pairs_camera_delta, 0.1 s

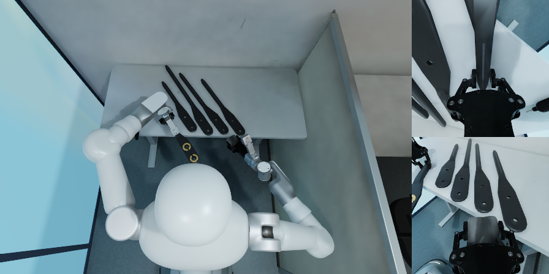R 150 21 1240, -48 -56 67, 85 -48 21, 58. L -214 -90 1312, 3 25 97, -84 53 -11, 24. Camera 1202, 2 -38 -93

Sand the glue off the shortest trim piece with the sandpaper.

R: position x=-64 y=+20 z=-14 rotation rx=+0.6 ry=-2.4 rz=-4.4 grip=-18 | L: grip=-13
